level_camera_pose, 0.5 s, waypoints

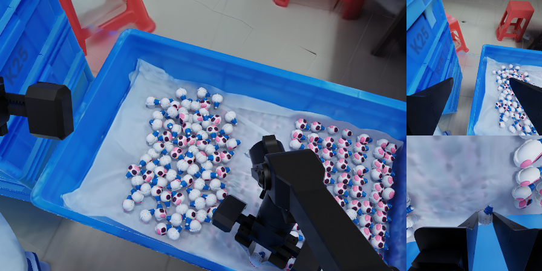R 98 639 40, -11 93 -36, 83 -12 -54, 19. L -238 388 241, 12 66 74, 99 -1 -15, 86. Camera 670, 0 92 40, 100 0 0
R525660260489593464583488446019 L440597310512566574599499485086

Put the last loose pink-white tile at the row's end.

R525655260489593464583489446015
